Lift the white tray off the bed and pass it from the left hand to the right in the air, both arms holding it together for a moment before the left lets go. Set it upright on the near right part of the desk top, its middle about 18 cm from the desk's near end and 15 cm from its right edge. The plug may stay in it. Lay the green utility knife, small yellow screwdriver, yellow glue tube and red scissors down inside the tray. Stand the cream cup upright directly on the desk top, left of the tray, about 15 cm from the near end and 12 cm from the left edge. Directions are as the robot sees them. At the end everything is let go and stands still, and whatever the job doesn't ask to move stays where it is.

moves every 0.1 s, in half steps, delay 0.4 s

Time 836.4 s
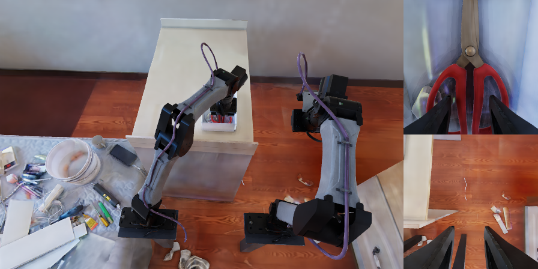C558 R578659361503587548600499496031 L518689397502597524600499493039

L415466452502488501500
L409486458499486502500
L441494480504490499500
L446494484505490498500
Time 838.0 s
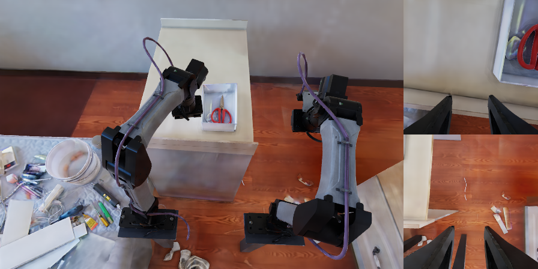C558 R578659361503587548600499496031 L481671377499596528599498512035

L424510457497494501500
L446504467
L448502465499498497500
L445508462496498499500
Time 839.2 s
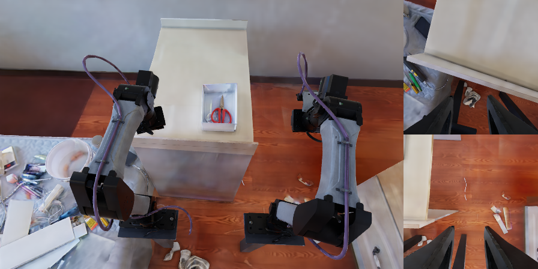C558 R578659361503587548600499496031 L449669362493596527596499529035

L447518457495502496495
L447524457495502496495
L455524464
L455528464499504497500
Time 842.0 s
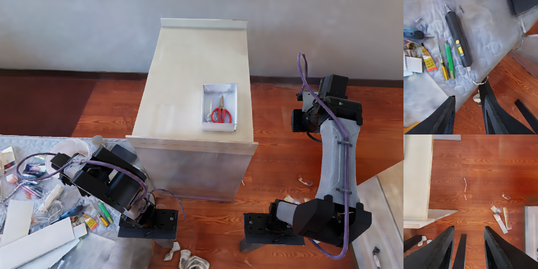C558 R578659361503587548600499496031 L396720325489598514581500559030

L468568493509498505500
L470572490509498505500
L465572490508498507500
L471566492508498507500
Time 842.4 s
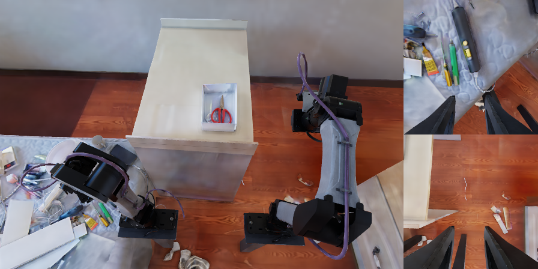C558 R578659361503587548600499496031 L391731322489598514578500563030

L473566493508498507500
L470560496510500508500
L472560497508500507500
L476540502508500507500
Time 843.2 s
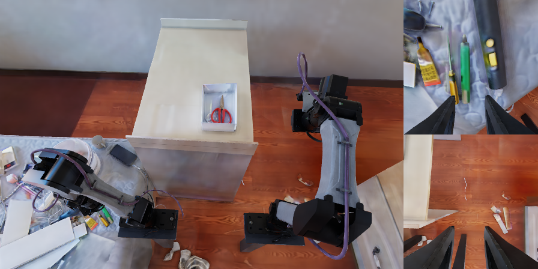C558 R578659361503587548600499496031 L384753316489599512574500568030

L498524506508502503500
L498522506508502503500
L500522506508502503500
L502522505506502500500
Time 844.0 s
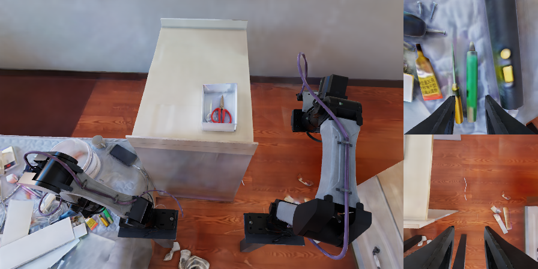C558 R578659361503587548600499496031 L381760316486598513573501568030

L508506503506502500500
L509506503507502498500
L511506504507504498500
L513506505505504498500
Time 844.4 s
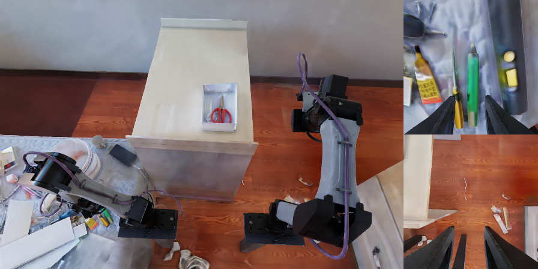C558 R578659361503587548600499496031 L380761317485598513573502568030

L511504504
L510502501
L506500500
L504500499
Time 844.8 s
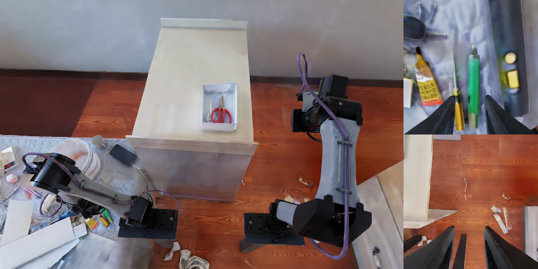C558 R578659361503587548600499496031 L380762317485598515574501568030

hold
hold
hold
hold
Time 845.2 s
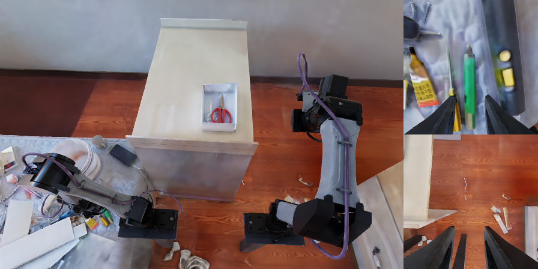C558 R578659361503587548600499496031 L382762317486598516575499567030

L499512502
L497524503500498500500
L499536504
L492536504
L485528507
L480520508500498506500
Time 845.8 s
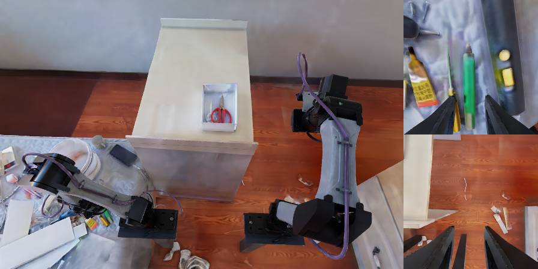C558 R578659361503587548600499496031 L382764317487598516575499567030

L483514507500498506500
L485514506
L488516504
L488514504
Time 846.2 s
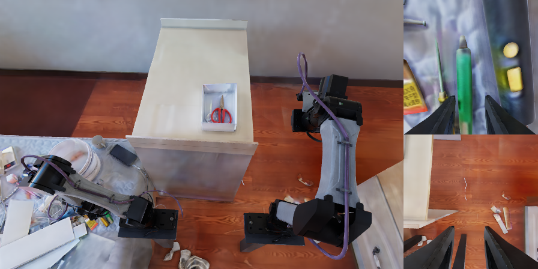C558 R578659361503587548600499496031 L383769317488598516574498567030

L488512504
L489512502
L490510503
L492506504
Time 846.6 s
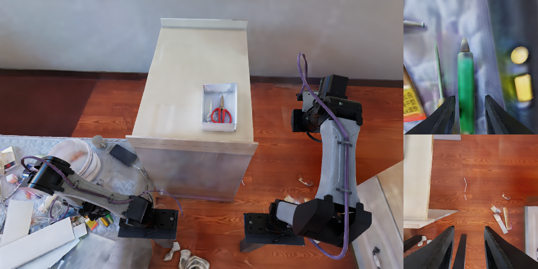C558 R578659361503587548600499496031 L383772317487598516574499567030

L492502504
L493504502
L493504502
L493502502
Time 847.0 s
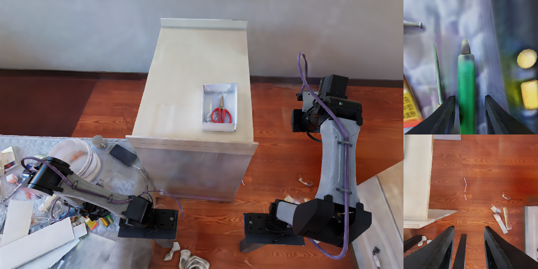C558 R578659361503587548600499496031 L382773317487598516574499567030

L493502502
L492502504
L492502504499498502470
L492502504499498502470
L493504502499498502483
L493504502500498500483
L496502501500498500483
L496504501
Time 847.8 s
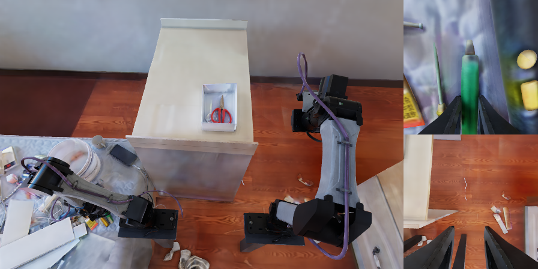C558 R578659361503587548600499496031 L382773317486598516574499567017

L497504501
hold
hold
hold
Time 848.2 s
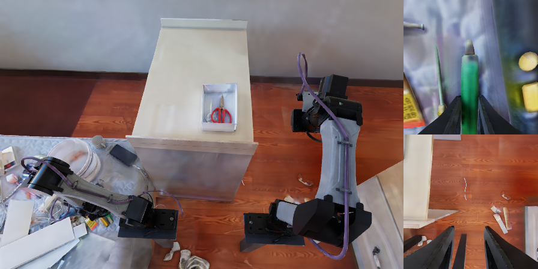C558 R578659361503587548600499496031 L382773317486598516574499567017

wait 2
L501490498
L503478499
L503444499
L504412499
L503384503
L506380506499502502490
L530388510498506495490
L551396513497508490490
L564400516496512488490
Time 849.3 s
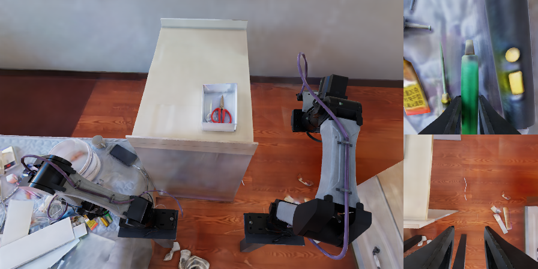C558 R578659361503587548600499496031 L381763317484597517574500568017

L570400518496512488490
L572400518496514488490
L573400516494512487490
L574402513494512487490
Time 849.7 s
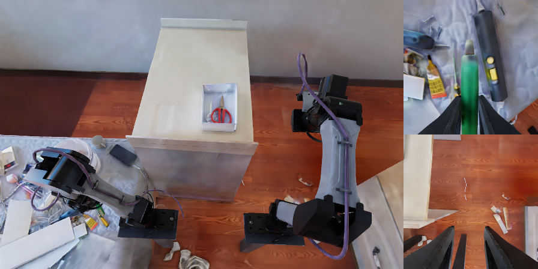C558 R578659361503587548600499496031 L382744321482596519577502564017

L569400513493512489490
L563394515492512491490
L560390516494512492490
L562386517492512493490
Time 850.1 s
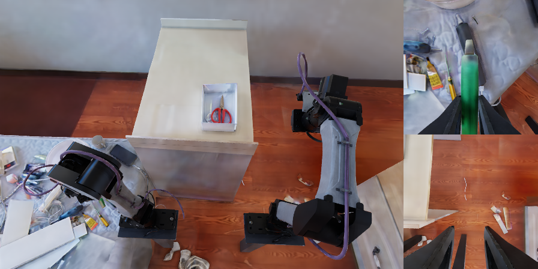C558 R578659361503587548600499496031 L390728326484597521582501557017

L565384514492512493490
L569378515492514493490
L571376514492512493490
L578378518494514494490
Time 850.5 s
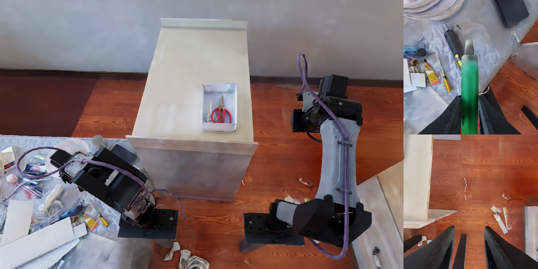C558 R578659361503587548600499496031 L396711332486597522587501550017

L587382519494512494490
L596396522494512494490
L601408526496510494490
L595432524497506497490
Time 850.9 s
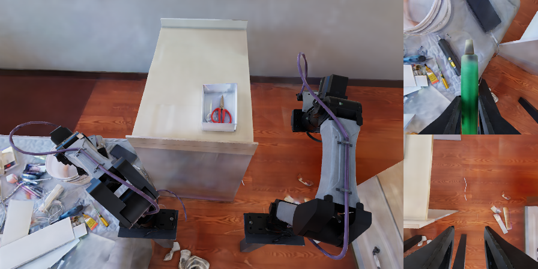C558 R578659361503587548600499496031 L405691340489597524592501540017

L584448520499502497490
L563462513
L557468517502496501490
L559474526504498501490
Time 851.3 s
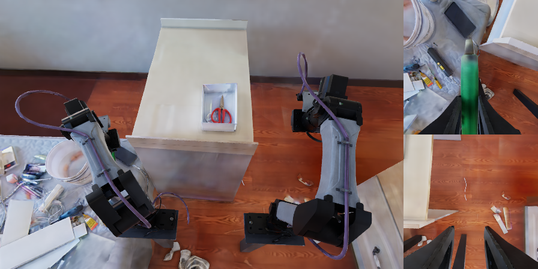C558 R578659361503587548600499496031 L420676349495597525596498528017

L554478527
L557482532506498502490
L557482538508496503490
L558484541509498503490
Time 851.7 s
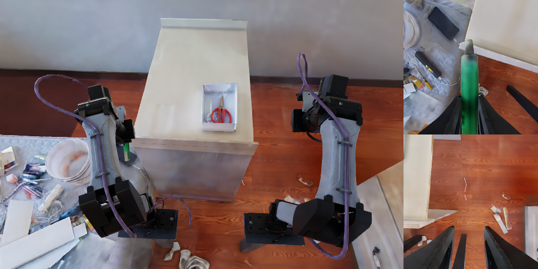C558 R578659361503587548600499496031 L433673354498597525597496523017

L562482549511498504490
L558480554514496503490
L561480557516498503490
L538480543516496503490
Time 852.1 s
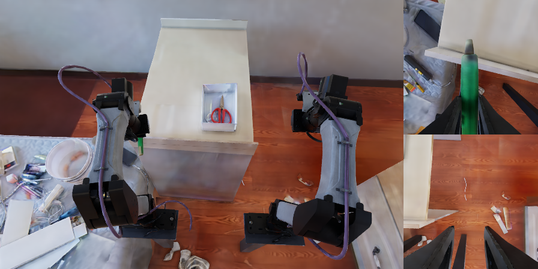C558 R578659361503587548600499496031 L445672359501597524598495519017

L540480543516496503490
L545478547516498501490
L558478558516500501490
L546480545515500501490
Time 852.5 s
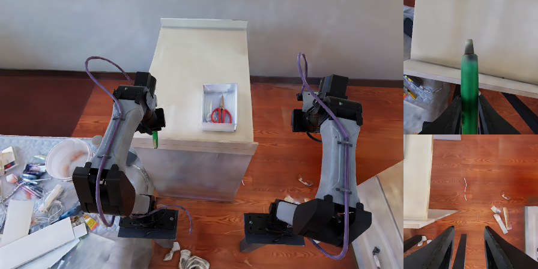C558 R578659361503587548600499496031 L457673366502596526599494514017

L543478546515498501490
L547476548515498501490
L561476557516500501490
L548480546515502501490
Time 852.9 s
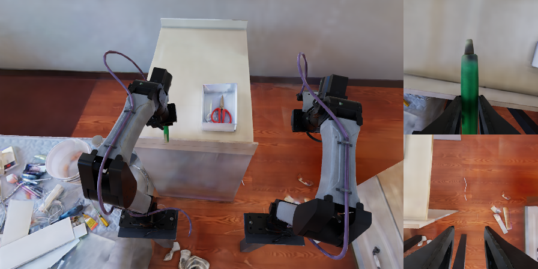C558 R578659361503587548600499496031 L466673372503596529599493512017

L546480545515500501490
L547476548515500501490
L561476557517502499490
L548480544515502499490
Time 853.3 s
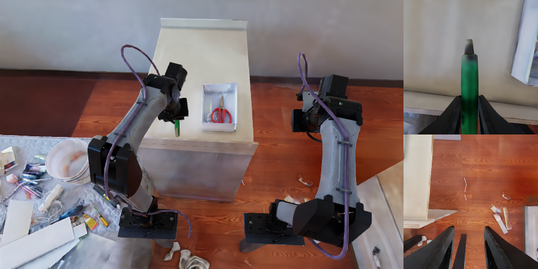C558 R578659361503587548600499496031 L476673379505595531599492509017

L546480543515502501490
L551476549515502499490
L562474559515502499490
L548480544513502500490
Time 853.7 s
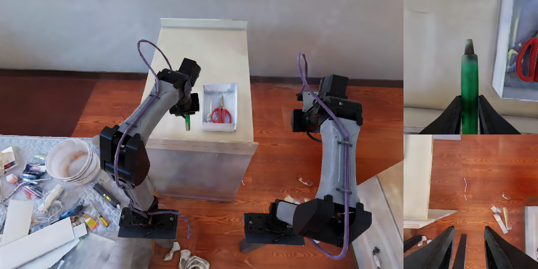C558 R578659361503587548600499496031 L486673385507594534599491506017

L549480542513502500490
L551478543513502500490
L560476552515504499490
L565482552513504500490
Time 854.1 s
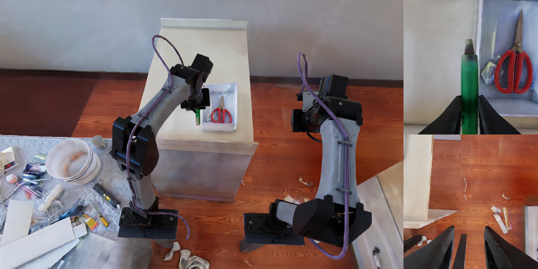C558 R578659361503587548600499496031 L495673392509593536599489502017

L565484550510504501490
L548482540510502501490
L543486536510502501490
L540488531508502503490
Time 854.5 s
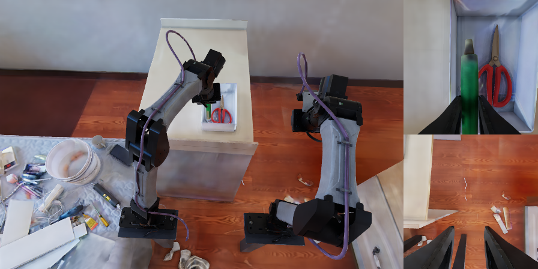C558 R578659361503587548600499496031 L506672399512591539599487499017

L547504537505502504490
L546526533500504506490
L527556513492502512490
L509564503489502515490
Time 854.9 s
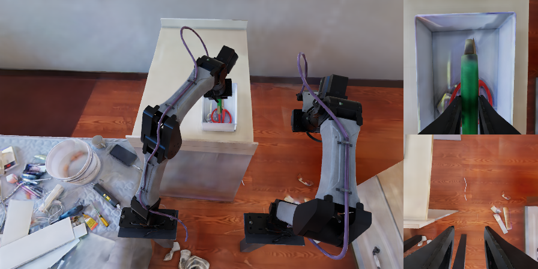C558 R578659361503587548600499496031 L516672406515590542599485495017

L499556496489500513490
L496524499497500509490
L499512502500500506490
L500512500500500506490
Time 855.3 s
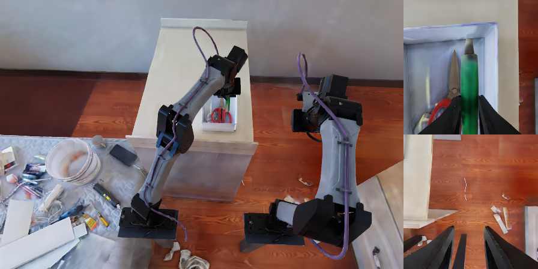C558 R578659361503587548600499496031 L523681410514591538599488493017

L500518500498500506490
L500520500497500508490
L499516502498500506490
L499510502
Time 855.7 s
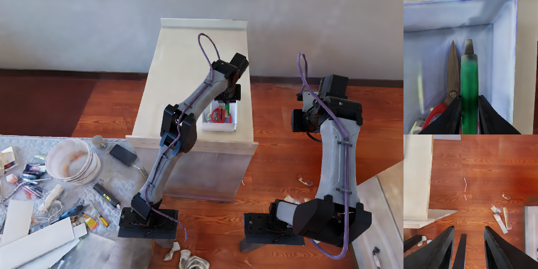C558 R578659361503587548600499496031 L524686410512593534599490493017

L498506499501500504490
L498510499498500506490
L498514499498500506490
L498514499498500506514
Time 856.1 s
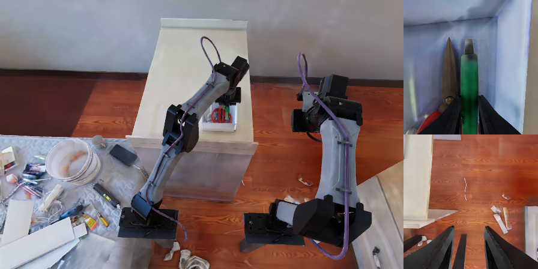C558 R578659361503587548600499496031 L524691410510594532599492493017

L495514496498500506510
L495512496498500506508
L495508496
L495506496
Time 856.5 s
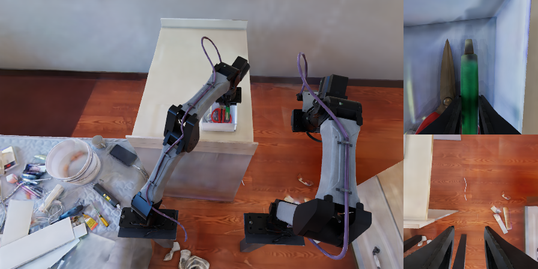C558 R578659361503587548600499496031 L525691410510594532599492493018

L495506496
L495506496
L496504499
L496500501
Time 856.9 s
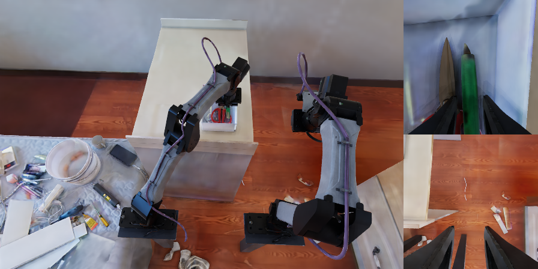C558 R578659361503587548600499496031 L525692410510595531599492493026

L496500501
hold
hold
hold
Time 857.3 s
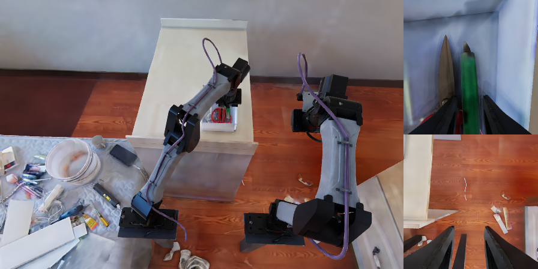C558 R578659361503587548600499496031 L524693410509595531600493493026

hold
L499448502512498496500
L501400503524498491500
L489366496531496489500
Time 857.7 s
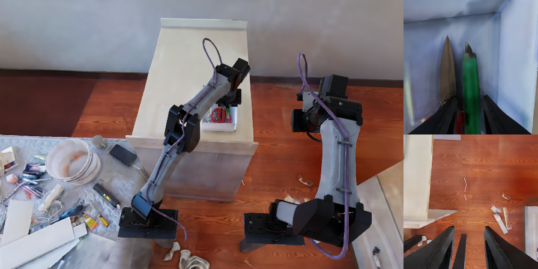C558 R578659361503587548600499496031 L524693410508595531600494493026

L477336486536494487500
L479360493532494486500
L468398489525492489500
L454444480515490493500
L438472466505488498500
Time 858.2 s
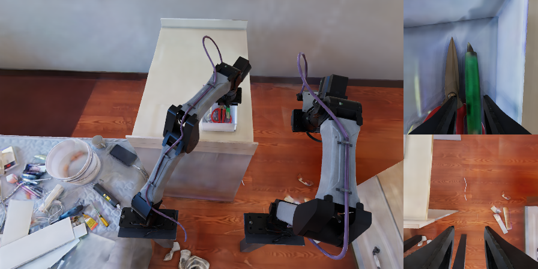C558 R578659361503587548600499496031 L522684408507593537600495493026

L430466463506488496500
L444450483511488491500
L439448481512488489500
L436454476511488491500
